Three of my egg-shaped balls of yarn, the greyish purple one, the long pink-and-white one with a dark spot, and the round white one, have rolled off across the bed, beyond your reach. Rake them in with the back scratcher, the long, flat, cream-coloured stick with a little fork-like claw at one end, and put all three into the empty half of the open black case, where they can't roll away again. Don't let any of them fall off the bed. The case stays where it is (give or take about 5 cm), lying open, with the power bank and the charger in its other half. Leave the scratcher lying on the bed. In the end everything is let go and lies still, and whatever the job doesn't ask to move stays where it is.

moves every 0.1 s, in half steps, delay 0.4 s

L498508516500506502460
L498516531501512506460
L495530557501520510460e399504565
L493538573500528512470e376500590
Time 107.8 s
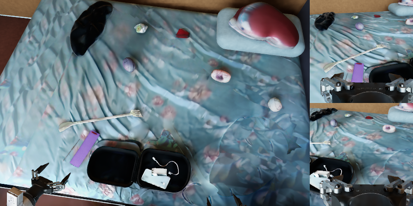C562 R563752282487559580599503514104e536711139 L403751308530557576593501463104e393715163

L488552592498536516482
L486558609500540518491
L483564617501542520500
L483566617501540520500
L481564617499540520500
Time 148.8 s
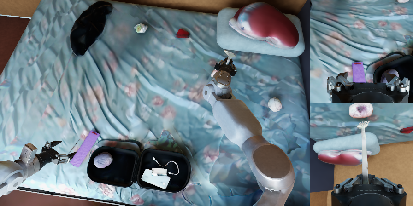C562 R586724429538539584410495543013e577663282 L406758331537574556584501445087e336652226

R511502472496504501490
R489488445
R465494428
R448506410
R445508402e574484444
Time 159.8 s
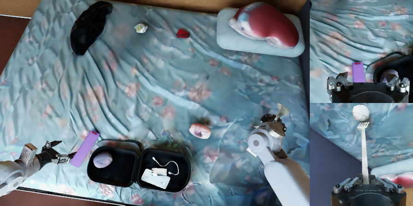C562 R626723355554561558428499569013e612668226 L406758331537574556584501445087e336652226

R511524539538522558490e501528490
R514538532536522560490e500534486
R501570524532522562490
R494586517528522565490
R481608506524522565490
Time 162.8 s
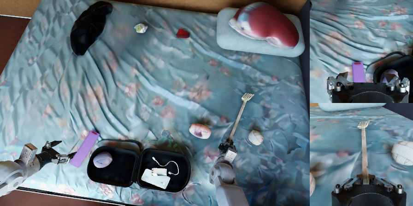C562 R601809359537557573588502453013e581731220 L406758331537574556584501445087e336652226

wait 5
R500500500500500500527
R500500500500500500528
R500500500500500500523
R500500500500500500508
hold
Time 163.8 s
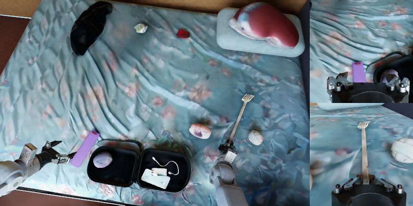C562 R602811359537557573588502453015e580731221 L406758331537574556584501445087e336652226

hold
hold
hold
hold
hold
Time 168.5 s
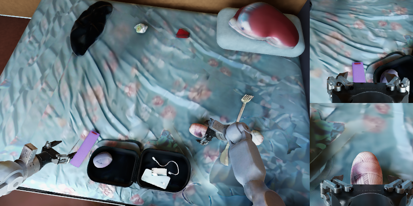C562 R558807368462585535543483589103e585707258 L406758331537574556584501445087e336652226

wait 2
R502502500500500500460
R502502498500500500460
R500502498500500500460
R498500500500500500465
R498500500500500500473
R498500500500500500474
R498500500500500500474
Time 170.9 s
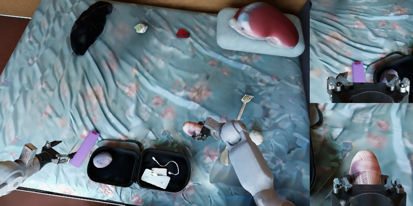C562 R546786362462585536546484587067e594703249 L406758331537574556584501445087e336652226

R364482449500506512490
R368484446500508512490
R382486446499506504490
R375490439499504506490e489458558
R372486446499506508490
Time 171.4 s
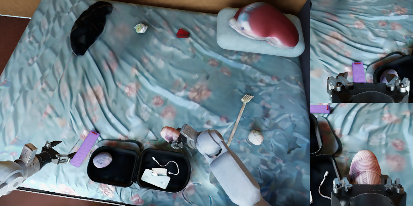C562 R515779350457582538554489584067e593707245 L406758331537574556584501445087e336652226

R370486446499506510490
R368486444499506510490
R380504445497506508490e448536537
R389518450497506508490e444540533
R429552469499504506490
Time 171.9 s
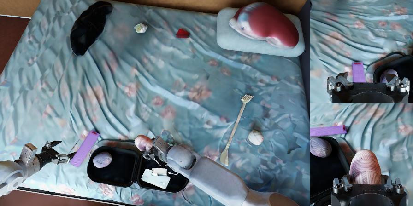C562 R484776338455579541562495578067e592699256 L406758331537574556584501445087e336652226

R461578481
R496594497
R500588500e481506512
R506570501e488496516
R507552505
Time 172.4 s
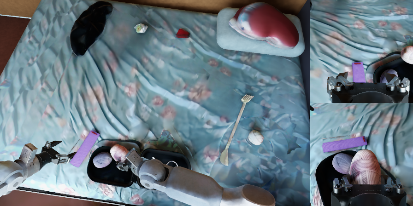C562 R459782327451576542566500575067e580708264 L406758331537574556584501445087e336652226

R503534508
R501528504
R500516502e495494509
R500506502e497490510
R503498508
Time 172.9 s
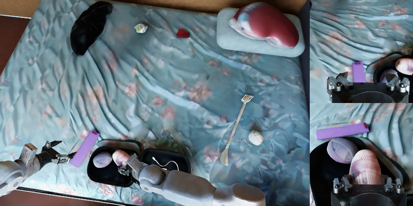C562 R459799326452577542566500575067e576711265 L406758331537574556584501445087e336652226

R501498506
R501498506
R501498506
R501498504
hold
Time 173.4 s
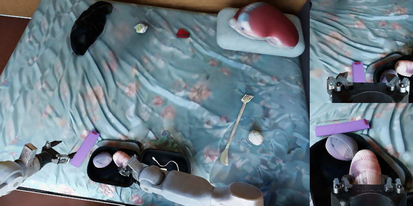C562 R459802326452577542566500575067e575711266 L406758331537574556584501445087e336652226

hold
hold
R500500500500500500514
R500500500500500500513
R500500500500500500511
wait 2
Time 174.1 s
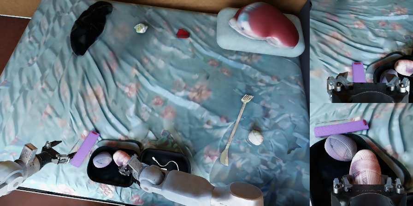C562 R459802327452577542566500575067e575710266 L406758331537574556584501445087e336652226

hold
hold
hold
hold
hold
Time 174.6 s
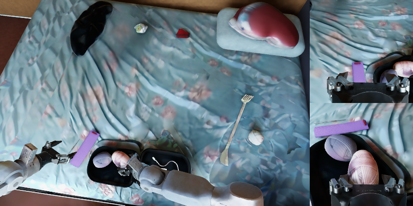C562 R459802327452577542566500575078e575710266 L406758331537574556584501445087e336652226

hold
R502480498
R504462498
R508428497
R509406495
R532396498502506502500e548442496
R556400499502510502500e559434486
R598440506502516502500
R618472509502520502500
R635496513502524500500
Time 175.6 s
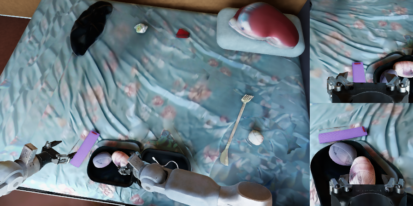C562 R462788325453577542567501574078e581705265 L406758331537574556584501445087e336652226

R631498512500524500500
R634504511500524500500
R635502515502524502500
R639504513500526500500
R639504515500526500500
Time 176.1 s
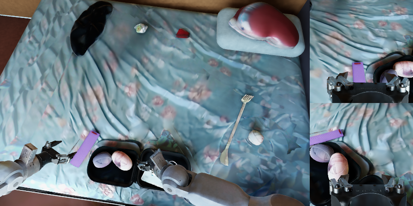C562 R489778328460576551579500561078e597693253 L406758331537574556584501445087e336652226

R639504517502526500500
R643506516502526500500
R641506514500526500500e518484435
R643506516500526498500e513488440
R643506516500526498500
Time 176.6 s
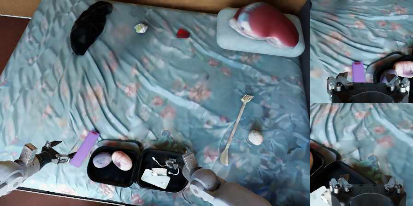C562 R523779332472576559590500543078e608684235 L406758331537574556584501445087e336652226

R645506516500526500500
R647504518502526500500
R649506515502528498500
R647506516500528498500
R647504516500526500500e501504480
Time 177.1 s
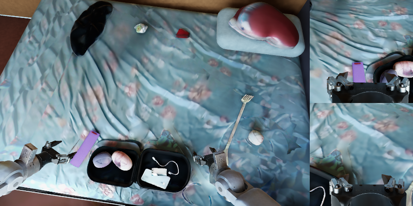C562 R558780336486575564598500522078e612679221 L406758331537574556584501445087e336652226

R649502517502526500500e500508482
R653506511500528498500
R647510512500526498500
R643506516502526498500
R620518521502522500500
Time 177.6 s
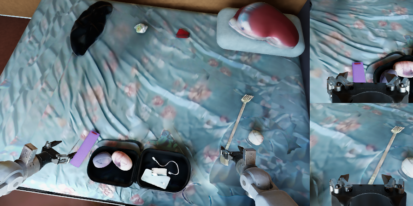C562 R593781341500575567600501499078e613677216 L406758331537574556584501445087e336652226

R600526524502516500500
R561532520500510500500
R538528515500506498500e490534519
R513516510e493524507
R506508499
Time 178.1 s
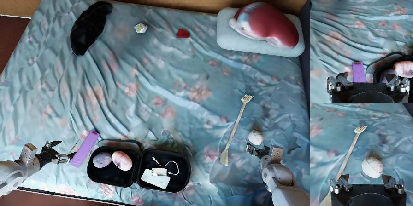C562 R625784344514574565598501479078e612680218 L406758331537574556584501445087e336652226

R504502498
hold
hold
R503516508500500500525
R504530518500500500525
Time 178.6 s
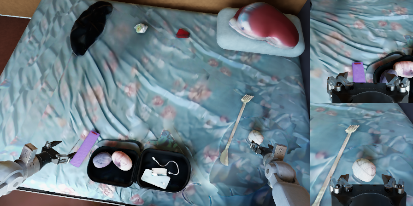C562 R631789347516574565597500475078e610685222 L406758331537574556584501445087e336652226

R506550530500500500518
R510562535500500500505
R515560538
R523550539
R522534531
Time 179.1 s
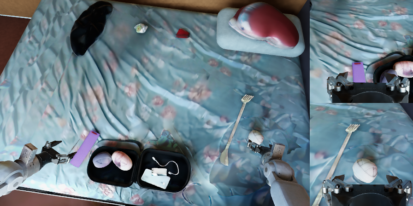C562 R631793350516574565597501476100e609688225 L406758331537574556584501445087e336652226

R519526520
R515510508
R508502503
R504498501
hold
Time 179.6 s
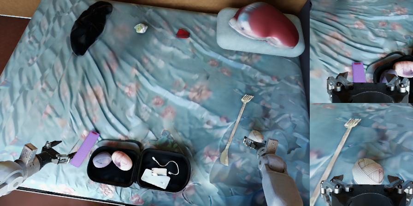C562 R632806359515574565597501476103e602698237 L406758331537574556584501445087e336652226

hold
hold
R500498502500500500460
R500500502500500500460
R498500500500500500460
R498502498500500500465
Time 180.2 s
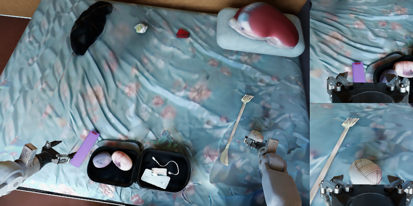C562 R634806360516574565597501476103e601699238 L406758331537574556584501445087e336652226

R498502498498500500469
R500502498498500500469
R500502498500500500469
hold
hold
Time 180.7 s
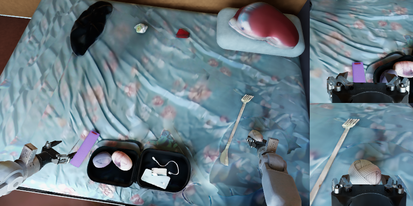C562 R634806360516574565597501476072e601699239 L406758331537574556584501445087e336652226

hold
hold
R487486496
R475470493
R451442492
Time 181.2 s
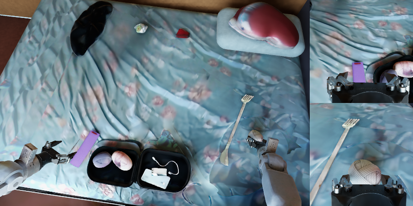C562 R634806360516574565597501476071e602698238 L406758331537574556584501445087e336652226

R431420493
R408410490
R394410489
R377422485502492502490
R368434480502488502490e509488463
R358454476500486502490e504502469
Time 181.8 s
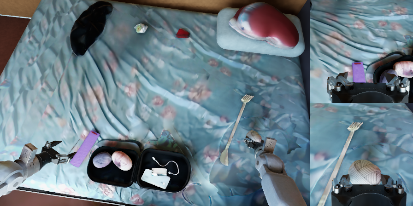C562 R625795356518575564597499474071e606692230 L406758331537574556584501445087e336652226

R355470472500486502490
R349482469500484502490
R353486468502484502490
R351490467502484502490
R349492467500484502490
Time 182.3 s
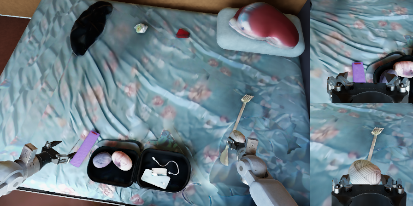C562 R596781350514575565598499481071e610688221 L406758331537574556584501445087e336652226

R349490467500486502490e481548512
R353490466500486502490e476556515
R351490467501484504490
R355486470500484502490
R355488466500484502490
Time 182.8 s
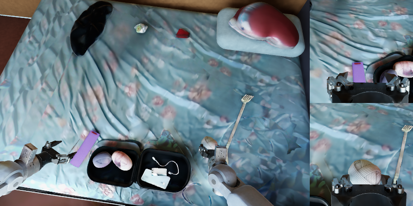C562 R561779341506575566600499493071e608692223 L406758331537574556584501445087e336652226

R354490464500484502490
R356492464500486502490
R355492466500486502490e435572541
R357492466500486502490e427570542
R358492464498486502490
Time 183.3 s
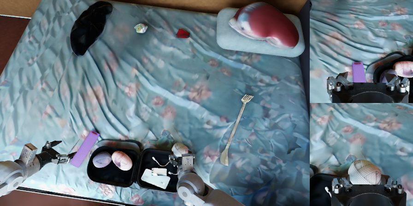C562 R525777332497576565600499506071e599706230 L406758331537574556584501445087e336652226

R359492466498484502490
R359492466500484502490
R365494469500486500490
R363496465498488500490
R369506468500488500490
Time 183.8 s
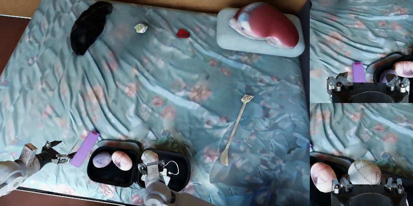C562 R489776323488576564598500518071e582723241 L406758331537574556584501445087e336652226

R375518469500488500490e407518544
R419554480498492498490e441508530
R455578494
R490596501
R496596499
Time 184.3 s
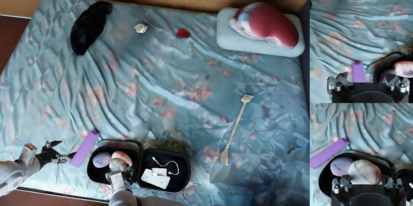C562 R454775313480576561595501530071e559734251 L406758331537574556584501445087e336652226

R504578503
R506562503
R504542503
R502532504e498510484
R501516504e498508486
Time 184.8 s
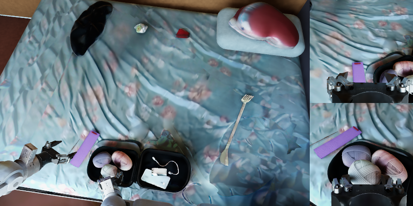C562 R445794311478577560594501533071e551736252 L406758331537574556584501445087e336652226

R501506504
hold
hold
hold
hold
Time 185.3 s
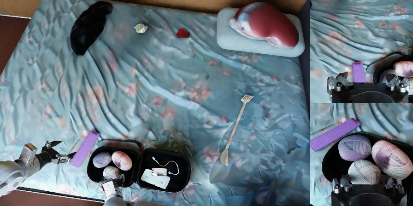C562 R445802311479577561594500533071e550738250 L406758331537574556584501445087e336652226

hold
R502500500500498500514
R502500500500498500513
R502500500500500500511
hold
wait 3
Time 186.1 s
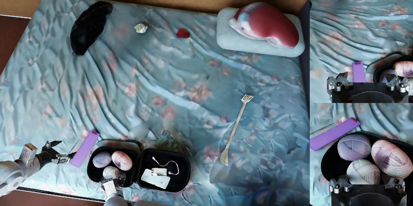C562 R446803312479577560594500533081e551737250 L406758331537574556584501445087e336652226

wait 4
R500480498
R501462496
R501430494
R507410493
R526396495504500501500
R550396496
R589424503506500503500
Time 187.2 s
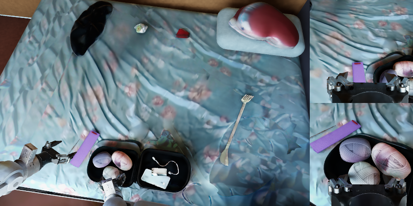C562 R446797311479577560594500533083e552737250 L406758331537574556584501445087e336652226

R612444512509500505500
R632468511506502503500
R629466514508502503500
R633472513508502503500
R633472513508502503500
